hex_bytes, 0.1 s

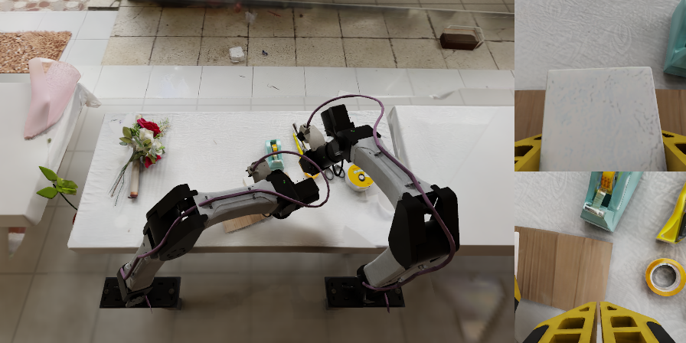R 145 782 435, -42 88 21, 80 25 55, 2. L 8 821 373, -29 75 60, 91 2 42, 59. Camera 911, 0 88 47, 100 0 0

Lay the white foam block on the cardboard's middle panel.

800800800800800800FC978C81F8648008008006EE
